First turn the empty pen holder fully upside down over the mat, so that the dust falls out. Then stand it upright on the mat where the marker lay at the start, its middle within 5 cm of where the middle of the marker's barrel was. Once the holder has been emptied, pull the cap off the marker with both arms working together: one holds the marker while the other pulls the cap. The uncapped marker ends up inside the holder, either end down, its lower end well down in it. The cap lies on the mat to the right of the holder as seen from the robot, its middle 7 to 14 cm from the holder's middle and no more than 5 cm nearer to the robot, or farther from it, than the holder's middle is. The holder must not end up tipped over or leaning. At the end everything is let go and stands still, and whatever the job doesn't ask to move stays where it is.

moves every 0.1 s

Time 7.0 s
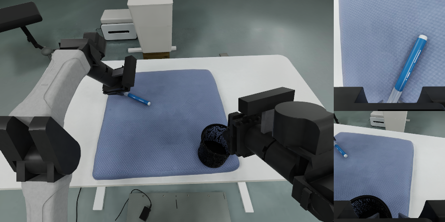C554 R539601306475552582596501528028 L453621363543585530495536407022

R500498500500500500468 L501509497498501500475
R500498500500500500476 L501509497498501500481
R501498500500500500485 L501509497498501500488
R501498500500501500490 L501509496497501500488
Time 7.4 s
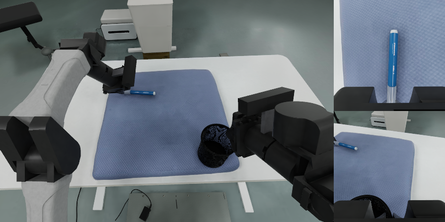C554 R539601306475552582596501529010 L453621363543585531495536407013

R501498500500501500490 L501509496497501500488
R501498501500501500490 L501508496
R499487503502499499490 L500499496499499498490
R498475505503498499490 L499489496501498497490
R488460520513490496490 L497473494503496494490
R479446535524483493491 L496457493506494492490
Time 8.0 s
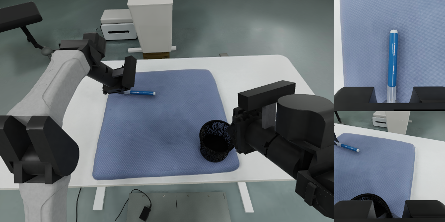C554 R538596309473549582594497533007 L454621363543585531496536407013

R469439544534476488493 L491438488508488487490
R463436544539472484494 L485420486512483484490
R460435539542471481494 L478407479514478481490
R457436533544472478494 L475405471515476478490
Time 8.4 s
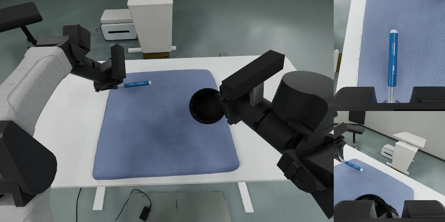C554 R529579325456519588582469548007 L450608359547576545515544411013

R457436526546475477494 L478417459512475475490
R458436522548478476494 L480432450509475473490
R459437517550482476494 L485449441506476471490
R461438513551485477494 L488458437506477470490
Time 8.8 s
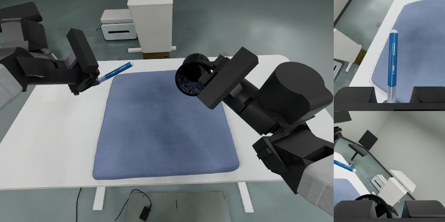C554 R517563334440489579562431538007 L442592346547558566548547425013

R461441508552488477494 L493468433506479470490
R463443504553490478494 L497474432506481470490
R464446500555493479494 L501482438505485472490
R465449497556496480494 L504487445505488474490
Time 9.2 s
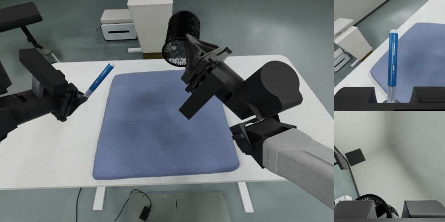C554 R508551338430467563547412505007 L440589328545542579570538440013

R465453494556499481494 L505491457504492479490
R466457492557500482494 L505493465503494483490
R467460490558502484494 L504489478503497489490
R469463488558504486494 L503486487503498493490
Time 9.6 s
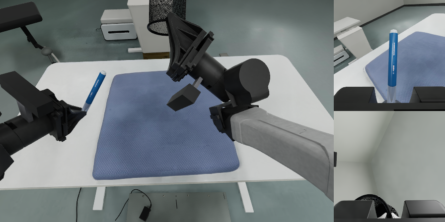C554 R498539340421449535531419450007 L442591317545533583581525447013

R471468488558506489494 L501483493504499496490
R472471488559507491494 L500483494504500498490
R474475489557508493494 L500483494505500498490
R476480489555509494494 L499483495505500499490
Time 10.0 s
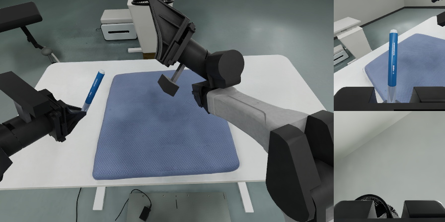C554 R490533341418444511522451416007 L442590317545532583582523447013

R482484488548509496494 L500486496504500499490
R485487488542508498494 L500492498
R490491489528505499494 L500496499
R495495489516503500494 L499497500
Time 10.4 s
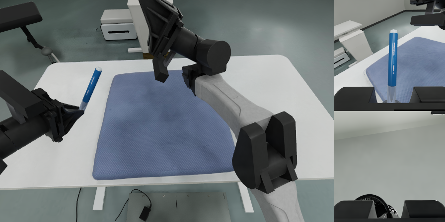C554 R485530341416446492515492401007 L442587316545529584582524448013

R498497491508502500494 L499498500
R499496492505501501494 L499498501
R499495493504501501494
R499495494503500502494
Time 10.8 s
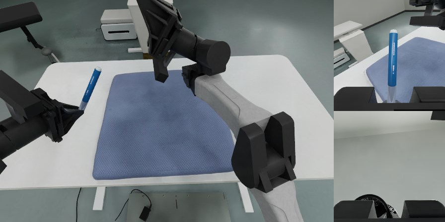C554 R484530340416447491513495401007 L442587316545529584582524448013

R500495495503500502494
R501495496
R501497498
hold
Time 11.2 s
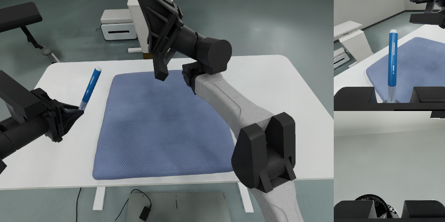C554 R485528339416447490513498401007 L442587316545529584582524448013

hold
R500502501
hold
hold
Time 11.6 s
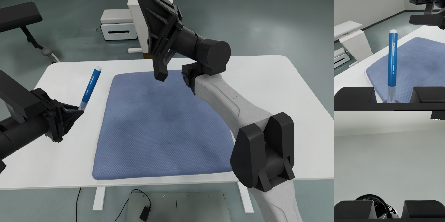C554 R485529339416447490513498401007 L442587316545529584582524448013

hold
hold
R498497504491497502494
R496496507483493503494
R494497511474489505494
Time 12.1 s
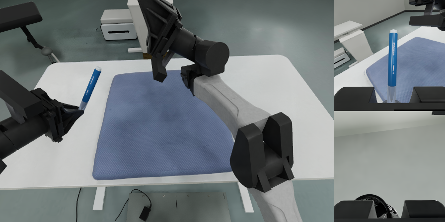C554 R484529340417445492514493401007 L442587316545529584582524448013

R492495511468486505494
R495491509465486505494
R499482504465487505494
R503476502463488506494
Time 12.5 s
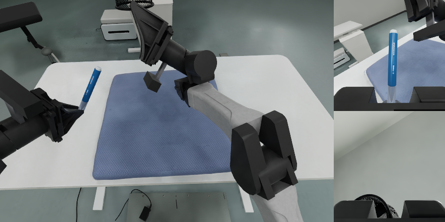C554 R479538349418443507527452417007 L442587316545529584582524448013

R504475501461488508494
R503482504457488509494
R501490508454487510494
R500498510452488511494
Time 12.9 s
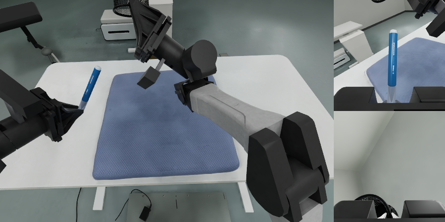C554 R478539354420446526537421452007 L442587316545529584582524448013

R501502511452489512494
R502504510452491514494
R503503507452493516494
R503505505453495517494
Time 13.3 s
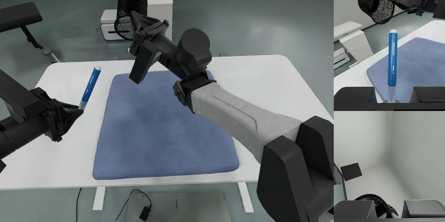C554 R476550363422462549546411505007 L442587316545529584582524448013

R503506502454497519494
R503508500454499520494
R504505499455501521494
R504499496457505523494
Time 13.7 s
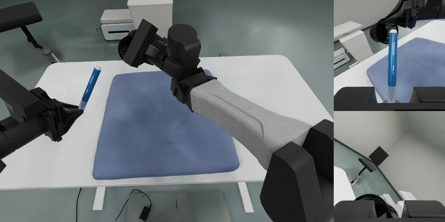C554 R475567367426486566554430546007 L442587316545529584582524448013

R504492494460508525494
R503497492460512525494
R502507490459514525494
R501518489459518524494
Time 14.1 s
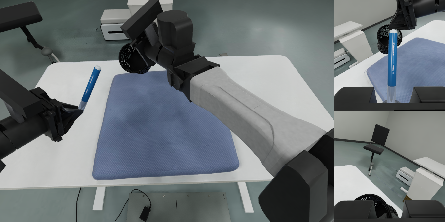C554 R477575366438513577573472563007 L442587316545529584582524448013

R500529489458520523494
R499537487460524521494
R499542486461526520494
R499536485467526517494
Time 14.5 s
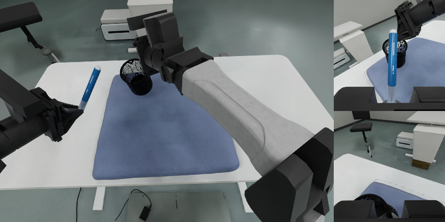C554 R479587362453538579587504550007 L442587316545529584582524448013

R498527485474525516494
R498517488481522514494
R498512489485519512494
R497505494491513510494
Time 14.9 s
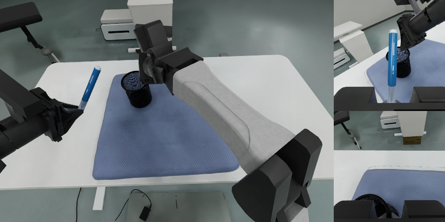C554 R480598357468555577595522523007 L442587316545529584582524448013

R496501497496508507494
R496498498498504505494
R496498497498502504494
R495498497498500504494
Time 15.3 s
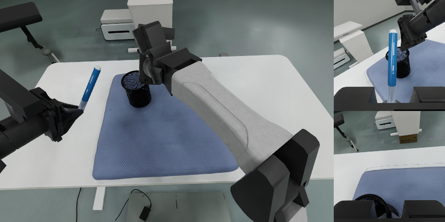C554 R480598357471556578595525517007 L442587316545529584582524448013

R495498496498500503494
R495499496498499503494
R496500497
R497501498
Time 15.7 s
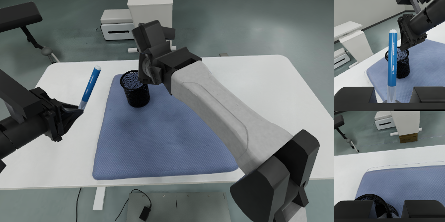C554 R480597357471556578595527516007 L442587316545529584582524448013

R499501499
hold
hold
hold
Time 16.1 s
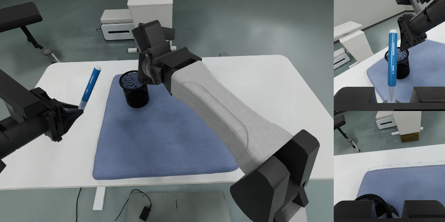C554 R479597357470556577594528517007 L442587316545529584582524448013

hold
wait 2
R501504500
R501508500500501499494
R502511499
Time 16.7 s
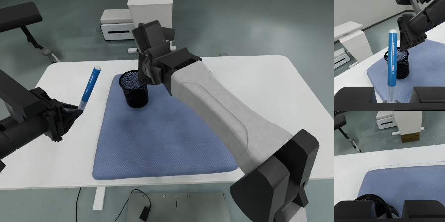C554 R479597357469556577594529517007 L442587316545529584582524448012

R502515498498502499494
R503513497498502499494
R503511497
R503511497
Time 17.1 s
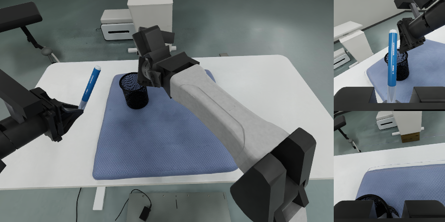C554 R478600358469555578594529517007 L442587316545529584582524448012

R504510495498502498494
R504510495497501498494
R503510495497501498494
R503510495497501498494
R503510495497501498494
R503510495497501498524
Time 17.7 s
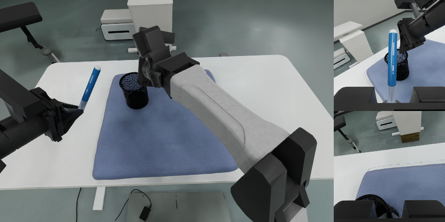C554 R478600357469555578594530516008 L442587316545529585582524448012

R503510495498501498524
R502509495498500498520
R501502497
hold
